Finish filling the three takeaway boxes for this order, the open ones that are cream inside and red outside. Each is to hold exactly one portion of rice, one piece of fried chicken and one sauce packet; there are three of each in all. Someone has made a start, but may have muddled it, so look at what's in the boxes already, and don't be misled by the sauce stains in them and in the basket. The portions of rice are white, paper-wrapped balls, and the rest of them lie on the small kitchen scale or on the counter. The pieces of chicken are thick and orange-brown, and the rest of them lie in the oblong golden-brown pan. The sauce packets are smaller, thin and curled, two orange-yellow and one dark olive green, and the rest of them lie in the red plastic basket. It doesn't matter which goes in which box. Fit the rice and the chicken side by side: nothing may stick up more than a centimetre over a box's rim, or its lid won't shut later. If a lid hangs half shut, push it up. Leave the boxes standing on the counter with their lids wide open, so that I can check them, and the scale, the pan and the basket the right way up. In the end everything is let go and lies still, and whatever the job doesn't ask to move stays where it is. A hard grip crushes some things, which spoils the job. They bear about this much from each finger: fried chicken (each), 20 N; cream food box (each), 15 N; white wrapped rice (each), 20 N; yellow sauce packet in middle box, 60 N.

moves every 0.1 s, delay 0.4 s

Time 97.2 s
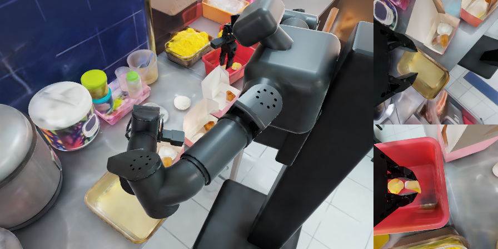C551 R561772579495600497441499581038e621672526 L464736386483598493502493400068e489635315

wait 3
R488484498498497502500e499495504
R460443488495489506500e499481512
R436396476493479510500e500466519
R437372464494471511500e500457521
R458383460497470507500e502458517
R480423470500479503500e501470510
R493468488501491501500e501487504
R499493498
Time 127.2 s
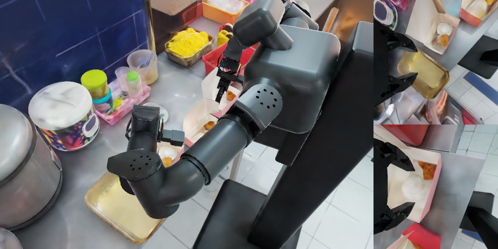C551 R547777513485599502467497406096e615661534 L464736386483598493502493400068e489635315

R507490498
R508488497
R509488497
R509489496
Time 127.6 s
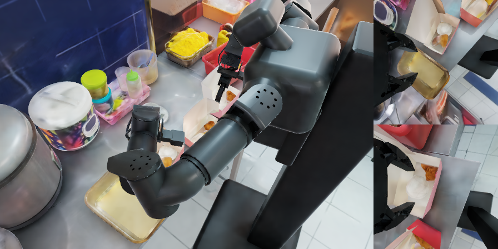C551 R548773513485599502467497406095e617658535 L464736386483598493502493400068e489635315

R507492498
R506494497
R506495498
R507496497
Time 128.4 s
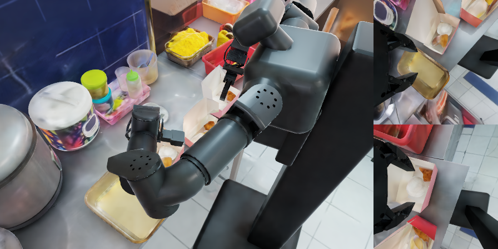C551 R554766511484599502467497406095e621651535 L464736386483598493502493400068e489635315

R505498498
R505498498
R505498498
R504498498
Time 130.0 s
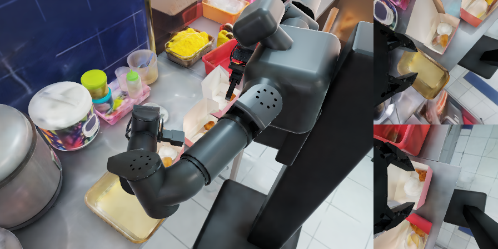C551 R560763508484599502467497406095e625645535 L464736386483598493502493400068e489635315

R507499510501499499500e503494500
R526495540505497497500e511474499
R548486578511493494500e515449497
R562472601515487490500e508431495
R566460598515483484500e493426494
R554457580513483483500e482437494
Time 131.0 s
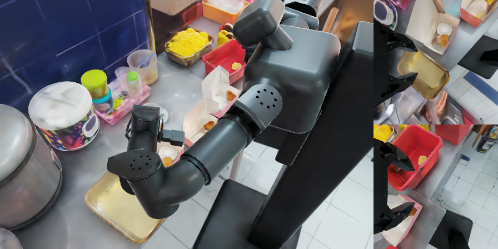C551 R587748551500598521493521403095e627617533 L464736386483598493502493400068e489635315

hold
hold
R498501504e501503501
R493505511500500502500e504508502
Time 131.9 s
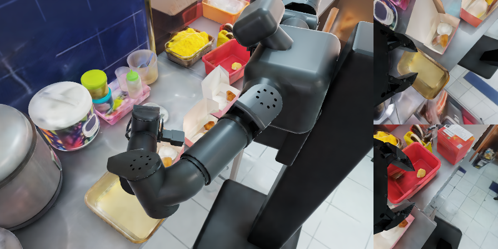C551 R588746560501597522499522403095e625614533 L464736386483598493502493400068e489635315

R486523536496497504500e500542504
R490525531495496502500e495543504
R492525526494496500500e490542503
R495523520494496498500e486539503
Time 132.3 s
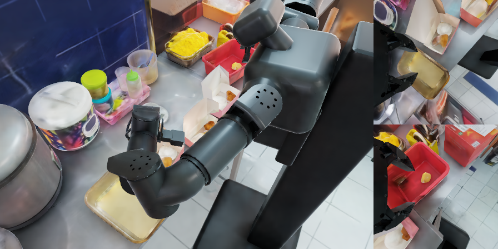C551 R581753576491598518502518402095e628626534 L464736386483598493502493400068e489635315

R496520515494496496500e483535502
R499518511494496495500e482530501
R498514507496497495500e483523501
R498509505497498496500e487516500
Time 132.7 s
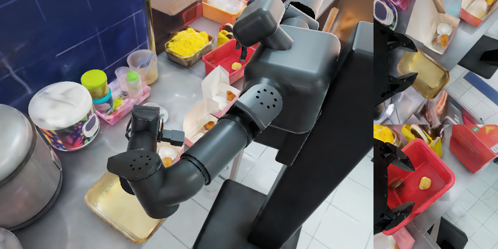C551 R580763586492599508509509401095e625642535 L464736386483598493502493400068e489635315

R497505502498499498500e492510500
R498502501e497504500
R498501499
hold
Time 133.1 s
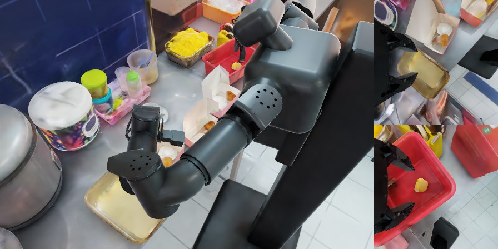C551 R581769590500600501514501401095e620652536 L464736386483598493502493400068e489635315

hold
hold
hold
hold
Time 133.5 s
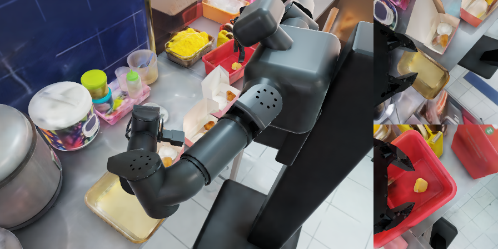C551 R581769590500600501514501401095e618654535 L464736386483598493502493400068e489635315

R499506501500499500485
R500511503500499500485
R503514503499500500488
R504513503
R504512503
R503511502
R502509502
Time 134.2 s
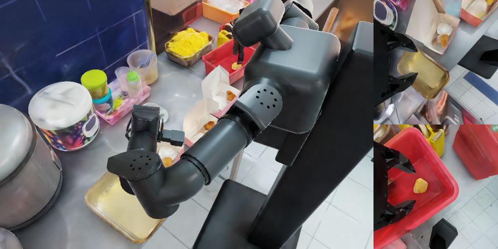C551 R580773591500600501516501401081e616656535 L464736386483598493502493400068e489635315

R502508502500499499500
R501506502
R501506501
R501506501
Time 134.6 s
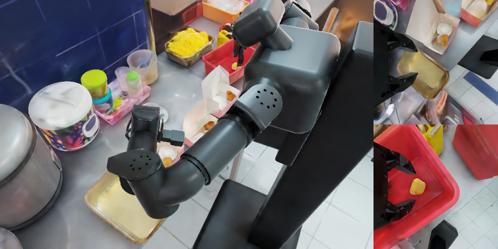C551 R581777592500600500515500401081e614660534 L464736386483598493502493400068e489635315

R501506500
R500505500
R500504500
R501504500
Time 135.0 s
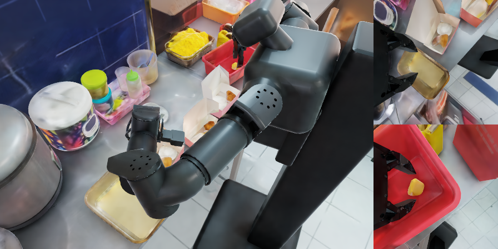C551 R581780593500600501516500401081e612662534 L464736386483598493502493400068e489635315

R501504501
R501504501
R500504500
R500504500
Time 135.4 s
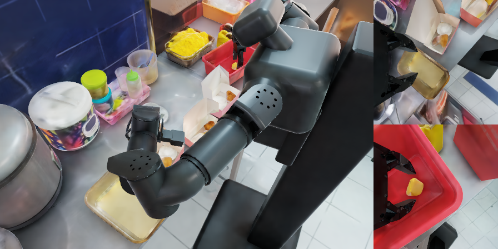C551 R581782592500600500516500401081e611664534 L464736386483598493502493400068e489635315

R501503500
R501503500
R501504501
R501504501
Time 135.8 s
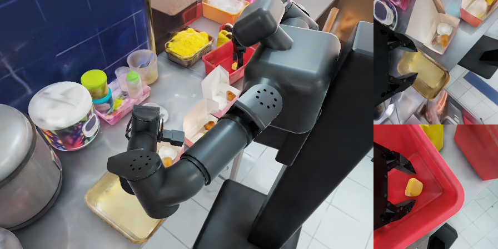C551 R581784592500600500516500401081e610665533 L464736386483598493502493400068e489635315

R501504500
R500502500
hold
hold
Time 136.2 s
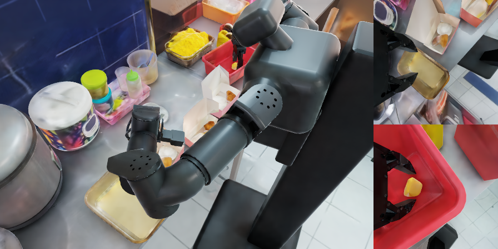C551 R581785593500600500516500401081e609666533 L464736386483598493502493400068e489635315

hold
hold
hold
hold
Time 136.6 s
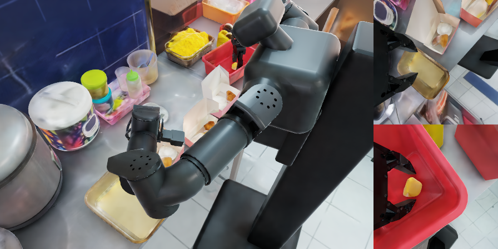C551 R581786593500600500516500401081e609667533 L464736386483598493502493400068e489635315

R500500500500500500495
R500500500500500500495
R500500500500500500491
R500500500500500500491
R500500500500500500491
R500500500500500500491
R500500500500500500491
R500500500500500500491
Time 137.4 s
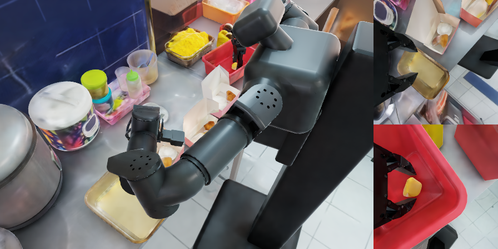C551 R581786593501600500516500401072e609667533 L464736386483598493502493400068e489635315

R500500500500500500491
R500500500500500500491
R501501500500500500491
R501501500500500500491
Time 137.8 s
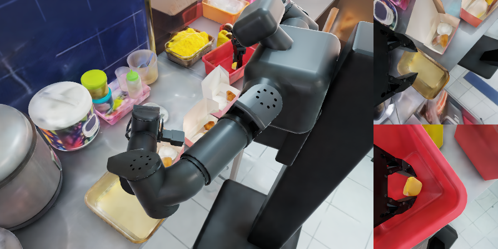C551 R581786593500600500516500401061e609667533 L464736386483598493502493400068e489635315

R501501500500500500491
R501501500500500500495
R501501500501500500491
R501501500501500500495
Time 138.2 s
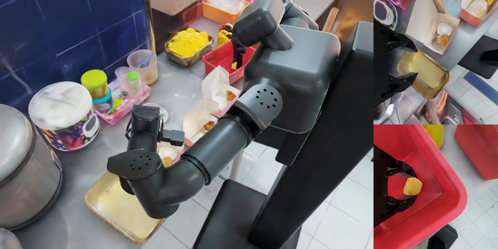C551 R581785593500600500516500401056e609667533 L464736386483598493502493400068e489635315

R501501500500500500495
R501496500500500500495
R501490500500500500506
R501486501
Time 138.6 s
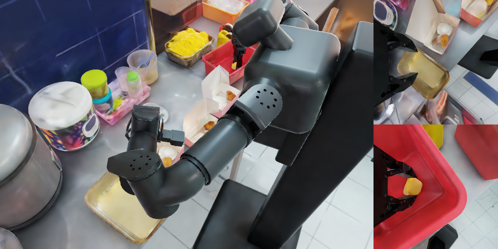C551 R581785593500600500516500401054e609666533 L464736386483598493502493400068e489635315

R500485500
R499485496
R499485496
R499486496
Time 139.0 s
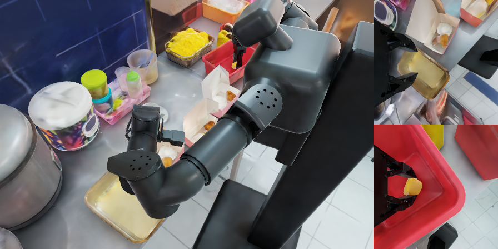C551 R581782592500600500516500401053e611664533 L464736386483598493502493400068e489635315

R499491498
R500496500
hold
hold
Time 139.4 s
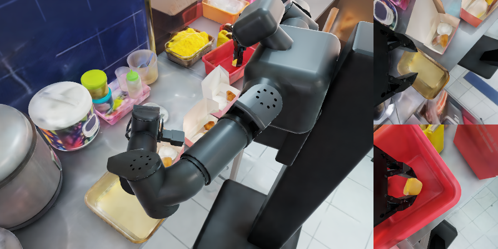C551 R581777591500600500516500401053e614660534 L464736386483598493502493400068e489635315

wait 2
R499498498e502498500
R495493493499502502500e506493501
R489485485496504505500e511485502
R485476477494505507500e515478502
R482468469493505507500e518471502
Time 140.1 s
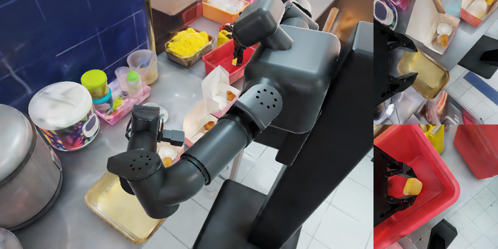C551 R581775590500600500516500401053e616657535 L464736386483598493502493400068e489635315

R481461459492505507500e519466501
R481456450490503505500e518462500
R486454441489501503500e515460498
R488453433488499501500e512458497
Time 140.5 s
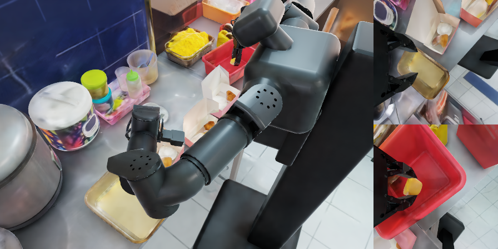C551 R574767580490599492509492401053e621649535 L464736386483598493502493400068e489635315

R496454428488497498500e507457496
R507460425488496495500e503459496
R514466429489495493500e501464495
R516471441492495493500e498470495
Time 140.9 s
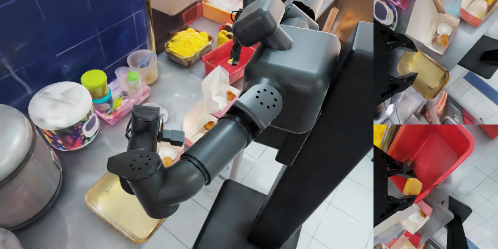C551 R567748556484596476505476403053e627634535 L464736386483598493502493400068e489635315

R515479455494496494500e498477496
R511487473496497496500e498486497
R505495490e499495499
R501499498
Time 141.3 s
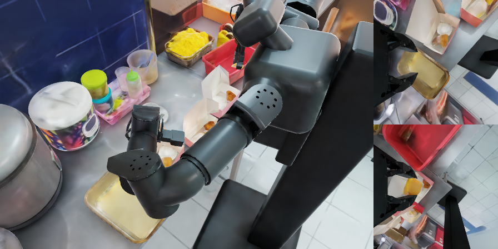C551 R571733526493591460507460409053e628620533 L464736386483598493502493400068e489635315

hold
hold
hold
R498506497501499500500e499505502
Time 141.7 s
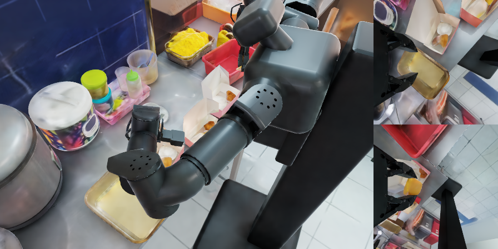C551 R573730520497590457508457410053e627616532 L464736386483598493502493400068e489635315

R492520492503495501500e496520506
R483537483505491503500e493539510
R475547475507491506500e495556509
R471549472508493509500e501565502
R471544474509497510500e506566494
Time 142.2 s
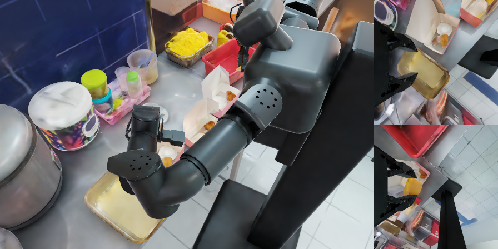C551 R572734520498591460511460409053e627621533 L464736386483598493502493400068e489635315

R473534482509502510500e511560487
R484525488507505508500e514547483
R494515493504504504500e511528487
R499506495e504512494
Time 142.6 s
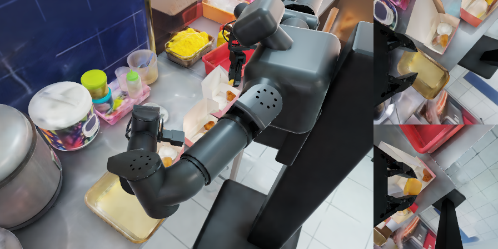C551 R560753513491596474524477406053e627641534 L464736386483598493502493400068e489635315

hold
hold
hold
hold
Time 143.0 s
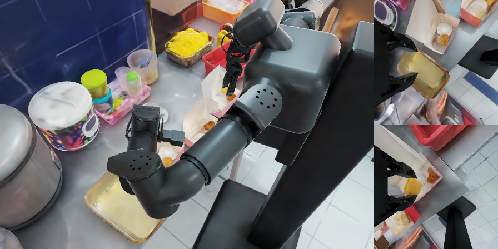C551 R556760510483597481521485403053e630656530 L464736386483598493502493400068e489635315

R497505502
R495509503
R495510502499500501500
R496509502
R498509502
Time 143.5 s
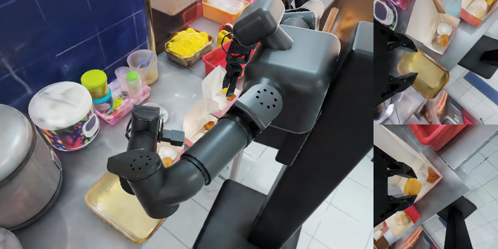C551 R556760510483597482521486403053e630657530 L464736386483598493502493400068e489635315

R497508501500500501500
R496507501
R498506500
R498505500
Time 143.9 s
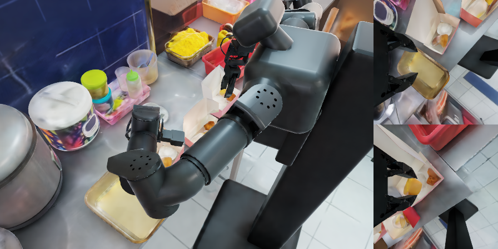C551 R554764511482597481521485403053e629660529 L464736386483598493502493400068e489635315

R499505501
R500505500
R500505500
R500504500
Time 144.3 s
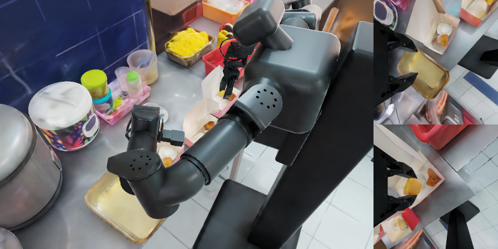C551 R553767512481596482522486403053e629662528 L464736386483598493502493400068e489635315

R500504500
R500504500
R500504499
R500504499
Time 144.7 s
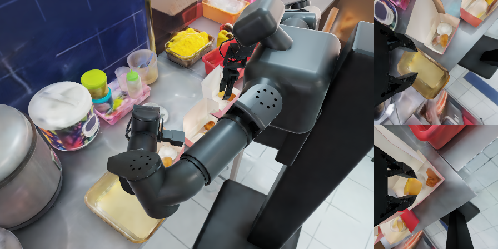C551 R553768512481596482522486403053e628663528 L464736386483598493502493400068e489635315

R500504500
R500504500
R499504500
R499504499
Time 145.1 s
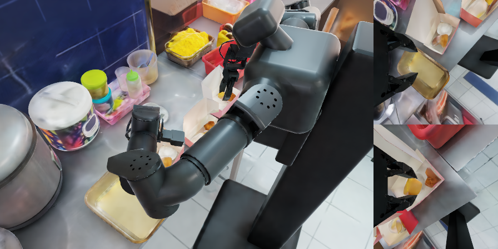C551 R553770512481596482522486403053e628664528 L464736386483598493502493400068e489635315

R500504500
R500504500
R500502500
hold
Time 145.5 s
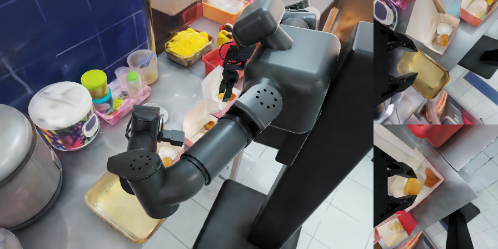C551 R553771512481596482522486403053e628665527 L464736386483598493502493400068e489635315

hold
hold
R500500500499501500514
R500500500499501500514
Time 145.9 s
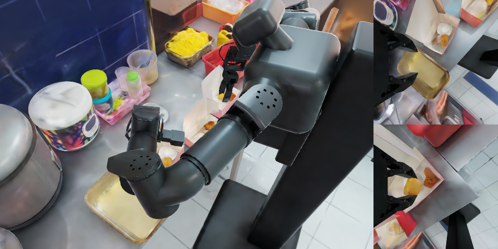C551 R553772512481596482522486403053e628666527 L464736386483598493502493400068e489635315

R500500501500500500511
hold
hold
hold
hold
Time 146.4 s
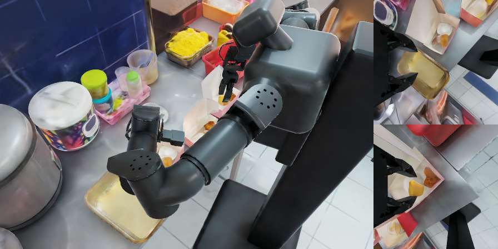C551 R553772512481596481521485403066e628666527 L464736386483598493502493400068e489635315

R501494499
R501488499
R501485501
R501486501
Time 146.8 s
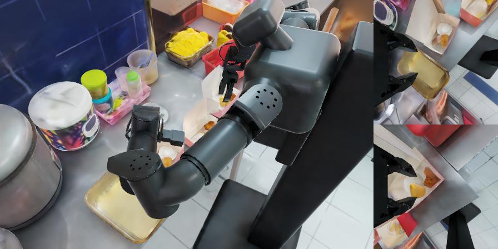C551 R553772512481596481521485403066e628665527 L464736386483598493502493400068e489635315

R502487500
R503486499
R504486499
R505486500
